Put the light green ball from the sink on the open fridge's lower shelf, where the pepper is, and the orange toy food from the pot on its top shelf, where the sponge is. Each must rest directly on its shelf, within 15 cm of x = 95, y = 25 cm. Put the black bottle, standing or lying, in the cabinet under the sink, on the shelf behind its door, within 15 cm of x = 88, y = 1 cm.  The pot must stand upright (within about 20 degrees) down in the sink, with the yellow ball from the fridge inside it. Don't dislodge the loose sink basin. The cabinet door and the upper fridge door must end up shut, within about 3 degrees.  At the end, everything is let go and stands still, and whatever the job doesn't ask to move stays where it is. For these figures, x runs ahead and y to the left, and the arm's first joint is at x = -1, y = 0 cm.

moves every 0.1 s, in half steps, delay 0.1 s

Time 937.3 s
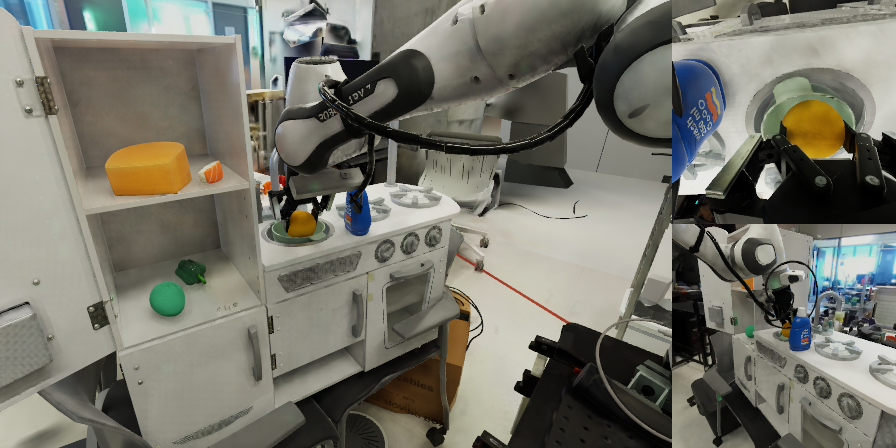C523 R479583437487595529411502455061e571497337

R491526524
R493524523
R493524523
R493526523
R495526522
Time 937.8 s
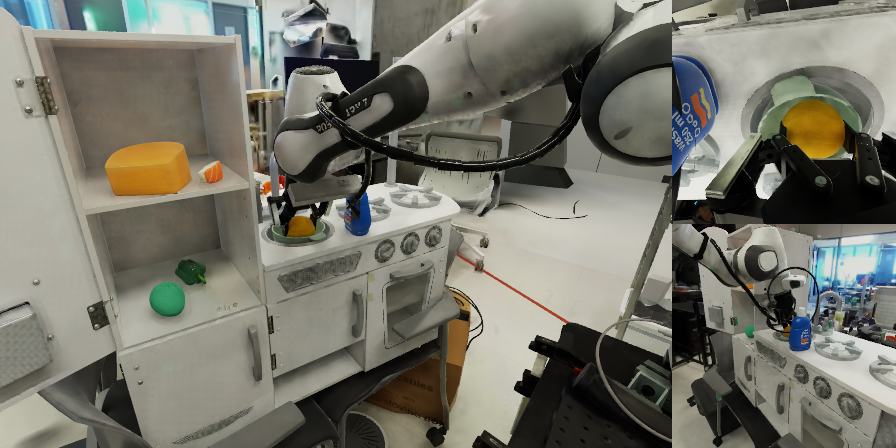C523 R478586438487595529411502455061e571500339

R495522519
R495516519
R496510516
R496508516
R498510515
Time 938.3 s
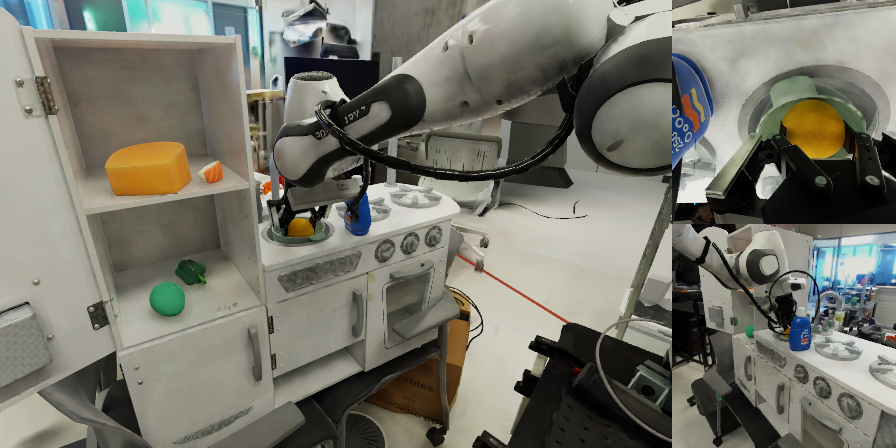C523 R478588439487595529411502455061e571503340

R499510514
R498508515
R494500513
R492494507
R495494503
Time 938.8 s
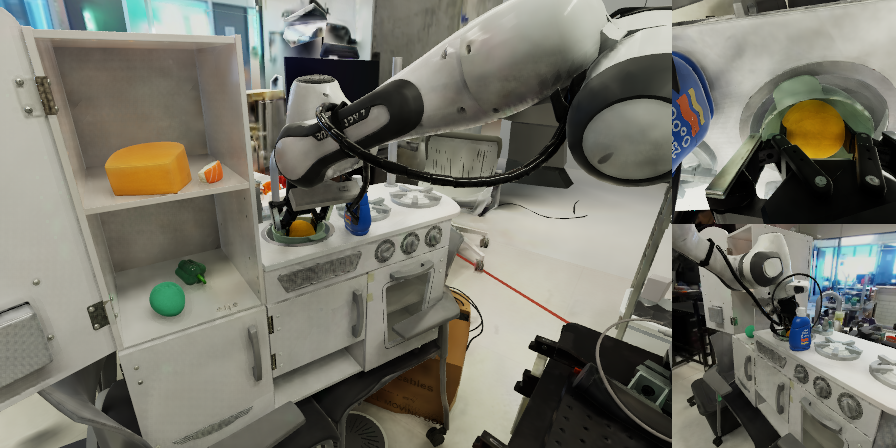C523 R478590441487595527410500456061e571505341

R496494500
R497496499
R500496500
R502496499
R503498498
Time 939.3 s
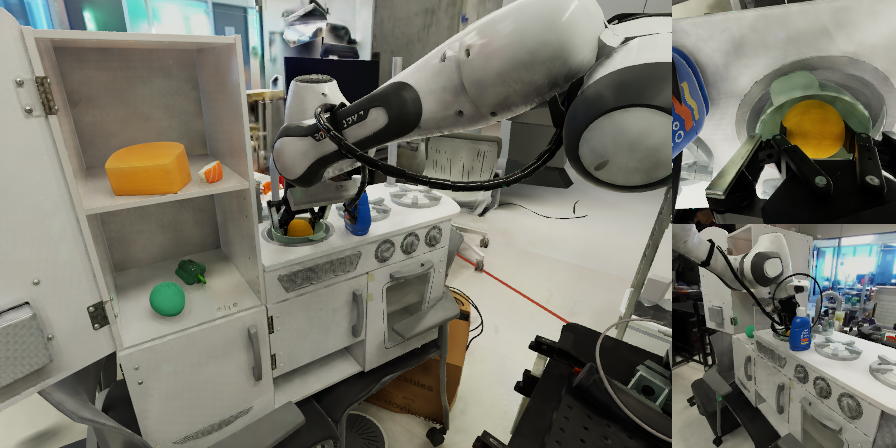C523 R477589441486595528410500455061e571506341

R503498498
hold
hold
hold
hold
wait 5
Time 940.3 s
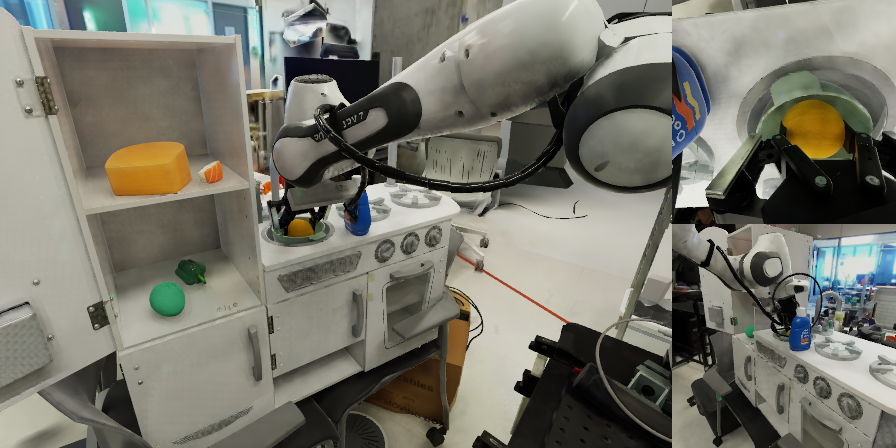C523 R477589441487595528410501455061e571506341

hold
R499496498
R499496498499500503514
R499496498499500503511
R500496500499500503511
R498496501501498502505
R500474493
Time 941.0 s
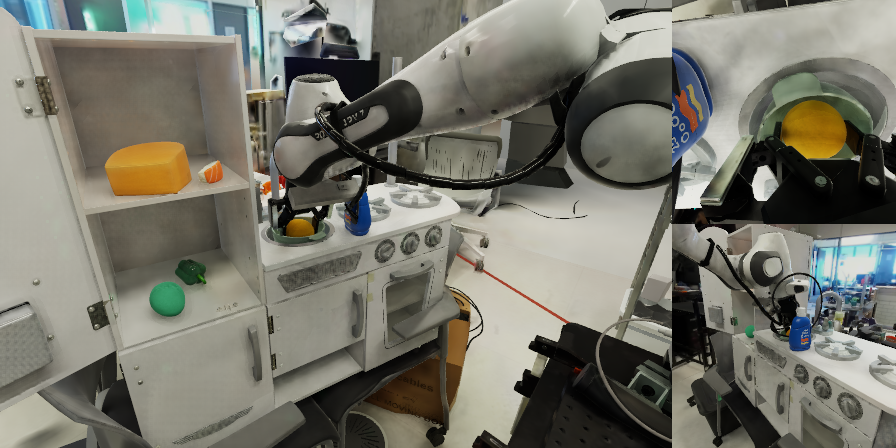C523 R478589441487595528410500456072e571504340

R503454486
R511422475502500496500
R516398469506502494500
R525378452512506486500
R533370438517510478500
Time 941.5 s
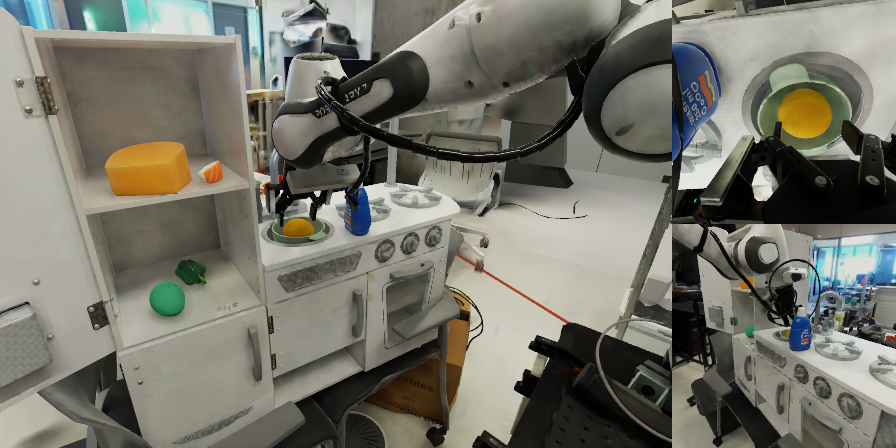C523 R477575438486594531411501455072e571495335

R531396420517516485500
R526426407513520494500
R527454405509522504500
R524476432508518505500
R521484434507518508500
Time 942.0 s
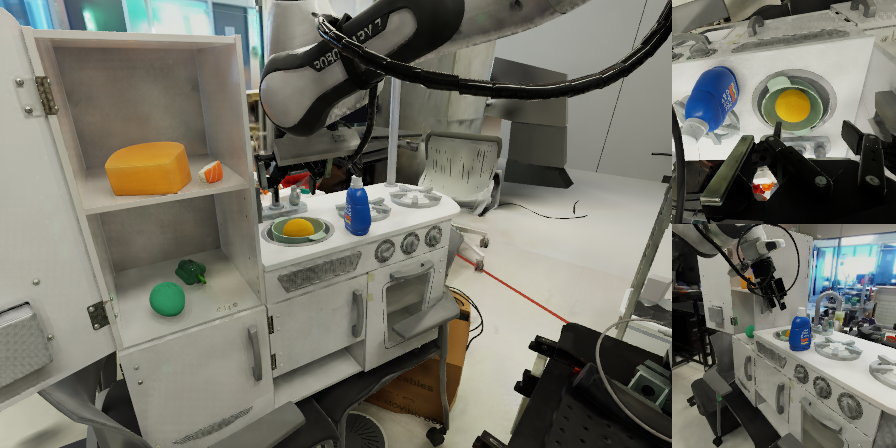C523 R478560422491592538408507462072e573480320

R516486430509518511500
R510482419511520514500
R507484430509516511500
R504482425508516514500
R498480424509516518500
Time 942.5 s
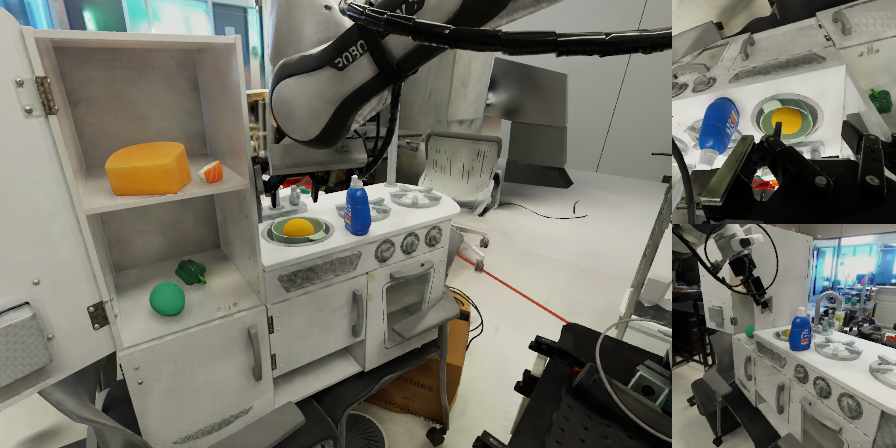C523 R479558408487590542405501470072e577471309

R496478416508518521500
R498480431508514516500
R486484431505514520500
R475484431506514525500
R465486426505516527500
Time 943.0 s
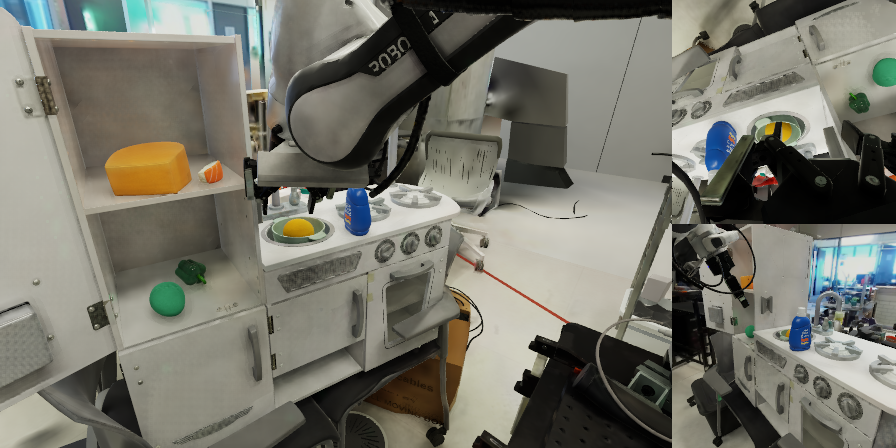C523 R477557393480587545403489477072e582465300

R469488441506514522500
R457492444503512524500
R444494450502512527500
R431496448501514532500
R441496461501512525500
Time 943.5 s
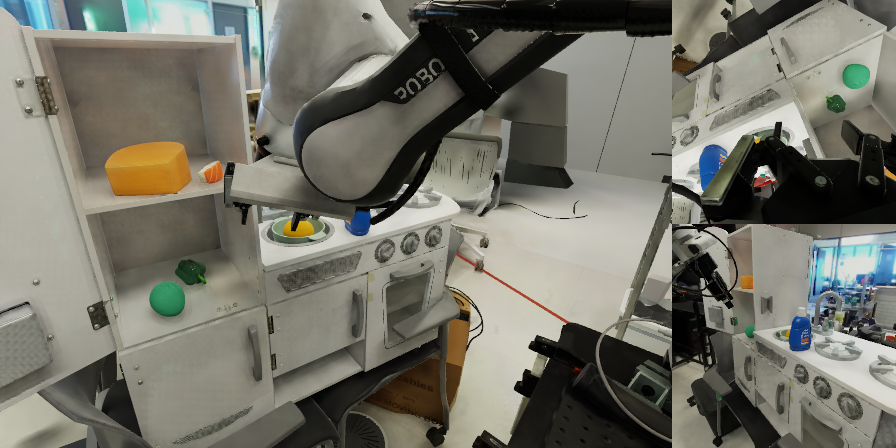C523 R471557381469583546405474484072e583464294

R428504462499510526500
R416512464496510528500
R401518464495510531500
R412518474497510525500
R404518476495508526500
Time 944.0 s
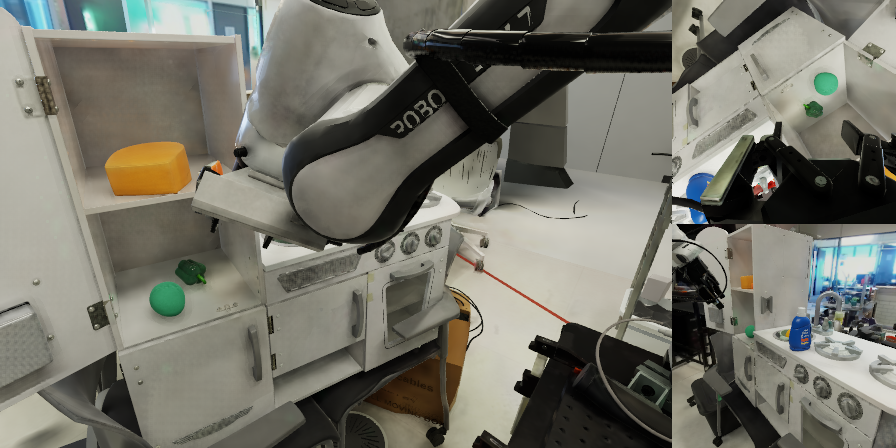C523 R461559371458579544410458489072e581467292

R397518476494508529500
R385520471491508531500
R400518478492506526500
R395520477490506527500
R391520474490504530500
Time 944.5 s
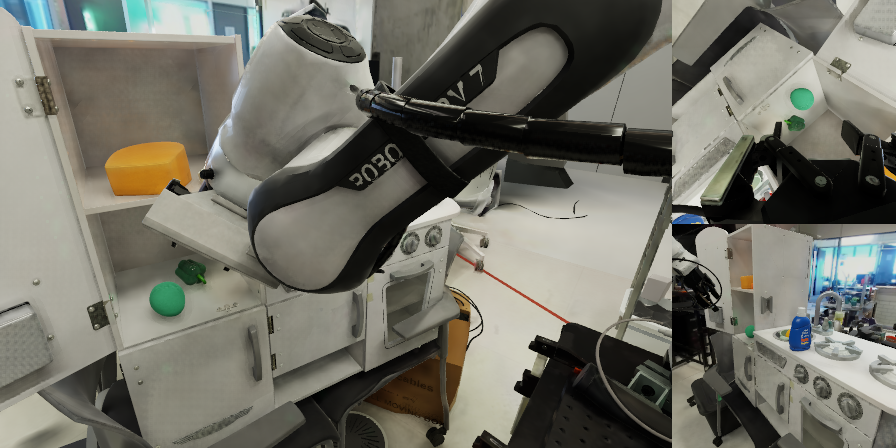C523 R449562365448575541417445494072e575472292

R383522468486504532500
R399520477488504526500
R396522474486502527500
R390522473483502529500
R382524466480502533500
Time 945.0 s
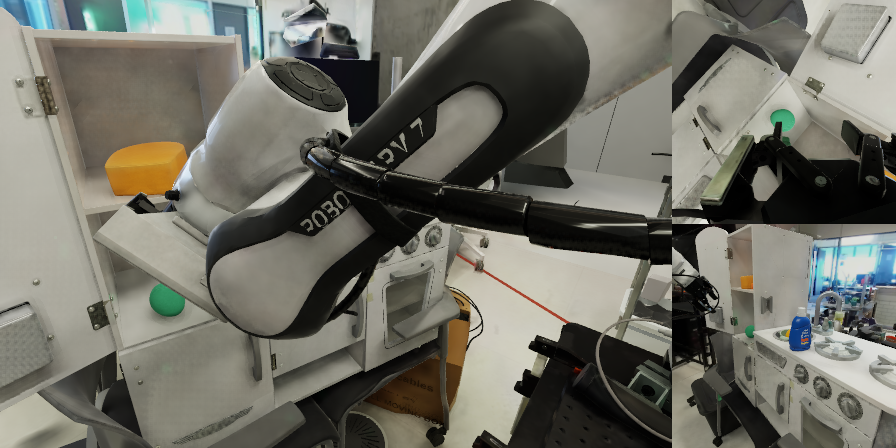C523 R436565357437569536426433499072e570479295

R398522475483502526500
R397524476483500526500
R392524472482500527500
R383524468477500532500
R398520478482500527500
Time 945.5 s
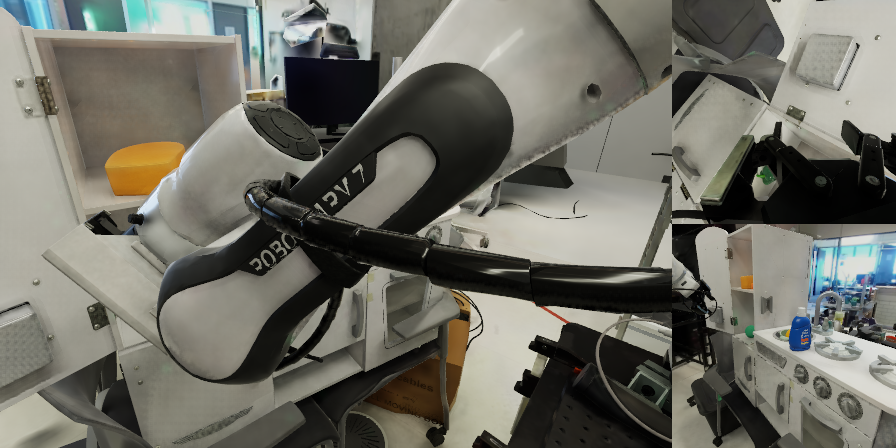C523 R423568350428563528435424504072e565488301

R396524486480500526500
R397524492480498526500
R406520498481498523500
R412518509488500519500
R419516516494500513500
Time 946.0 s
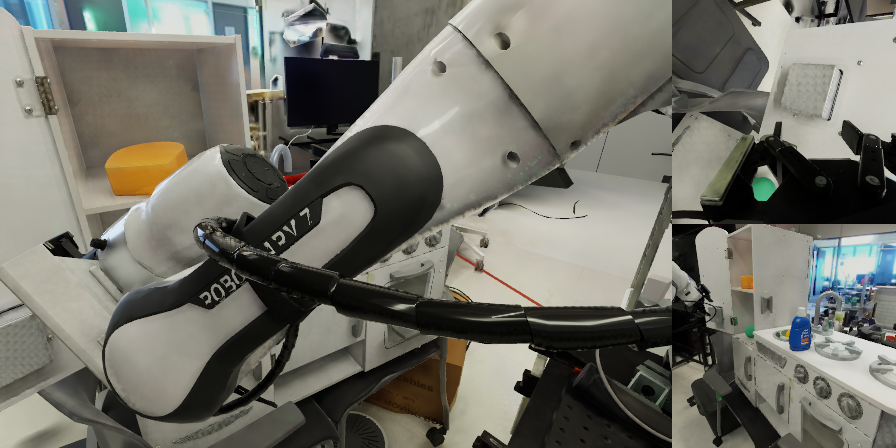C523 R411572345421558521443418511072e560499306

R425516515496500509500
R436514510495500508500
R443514513495500508500
R450512514496502505500
R454512516496502505500
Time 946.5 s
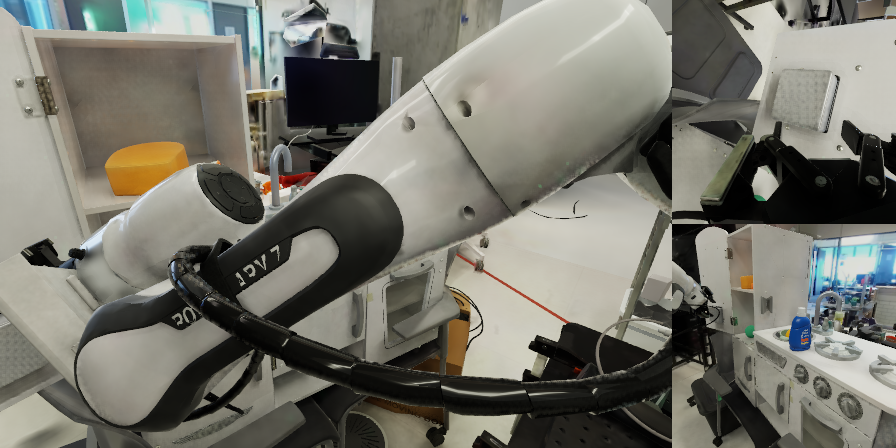C523 R404574346420556520445417511072e557510308

R456512517496502505500
R458512511496502505500
R460514510496502505500
R465512512
R473508509
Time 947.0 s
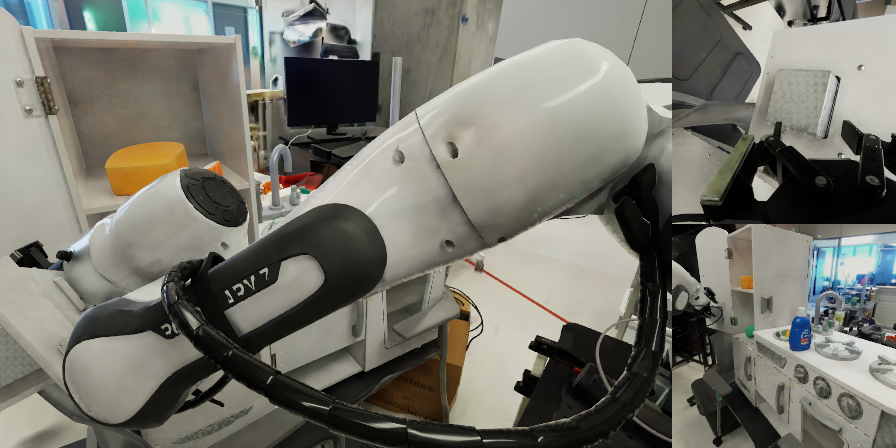C523 R399576347419556520445417511072e556518308

R479506508
R484506508
R486504508
R486504508
R486498508
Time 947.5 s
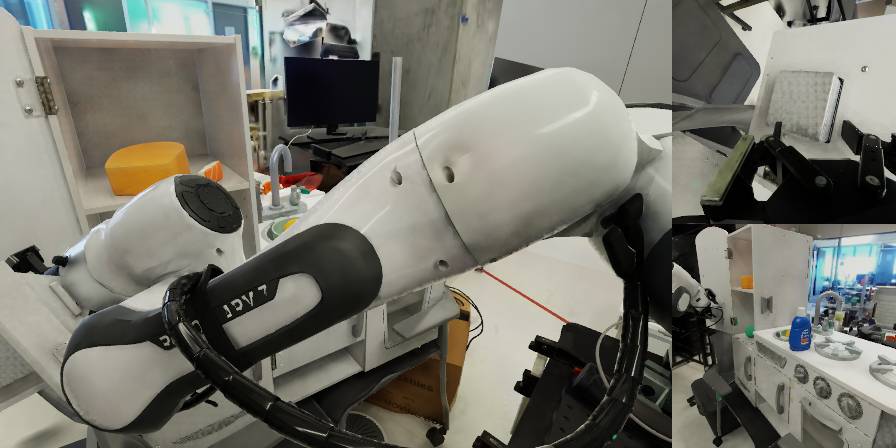C523 R399579347420557520445418512072e556522309

R484484505499502505500
R481468500500500507500
R485466498500500507500
R489466497
R493476497
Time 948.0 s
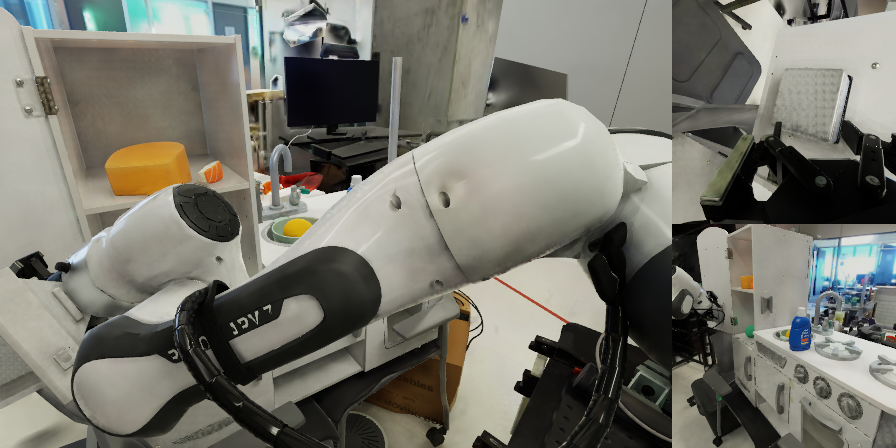C523 R397578348419555520447417513072e556527310

R496486498
R499496498
hold
hold
hold
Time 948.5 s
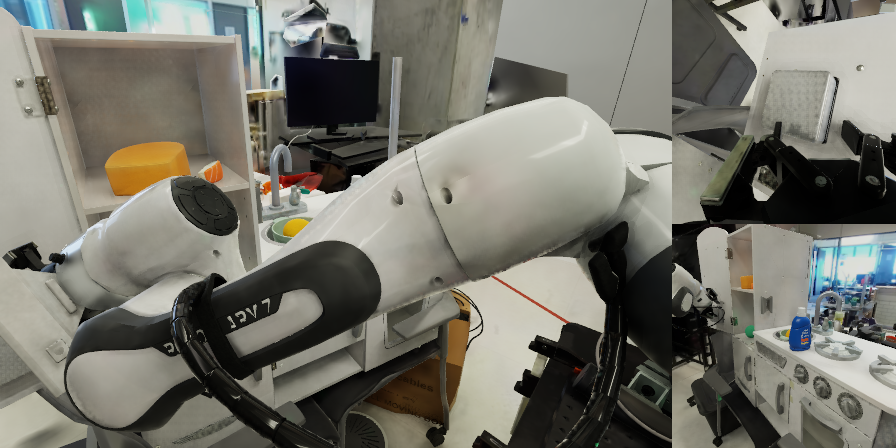C523 R396577348418554520447416513072e556527310

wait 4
R502512499
R502524499
R502534499
R502538499
R504536500
R506536499
R514548496
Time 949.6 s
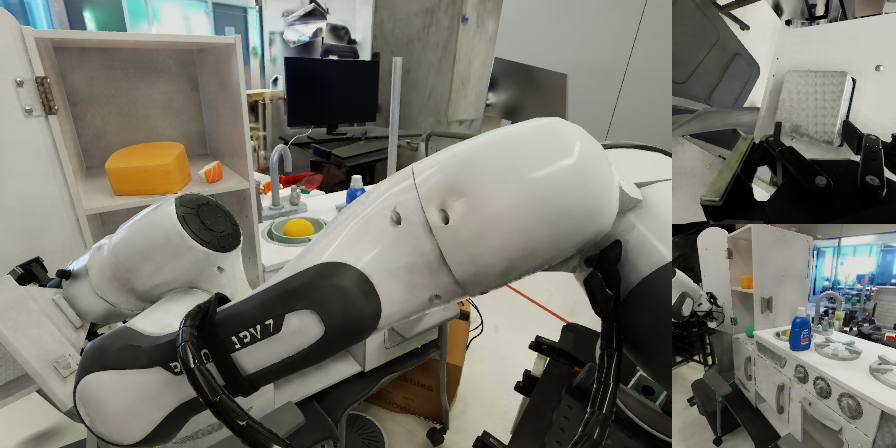C523 R397581348418554520447416513072e556530310

R519560496
R525562492
R533564489499498494500
R538564486498496489500
R545564485499494487500
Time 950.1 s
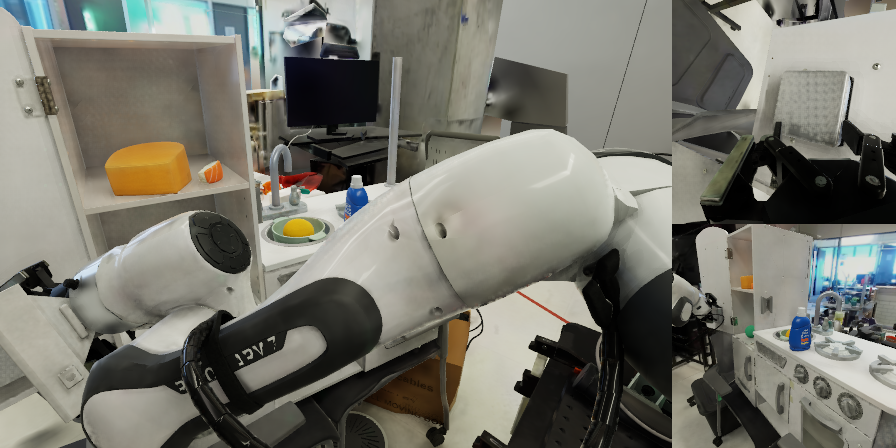C523 R397581347415549521453413513072e556530310

R549564484499494482500
R552564482499494482500
R560564480500494481500
R567562479500492481500
R574562476499492479500
